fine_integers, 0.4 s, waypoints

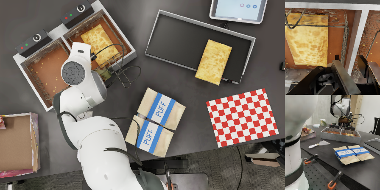R 721 306 162, 37 22 -90, -58 81 -4, 37. Camera 451 -1 1072, 13 5 -99, 1 -100 -5
72071,30640,16227,-8342,25720,1341,3692

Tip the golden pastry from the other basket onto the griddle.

73442,31208,14938,-8277,25879,1397,3641
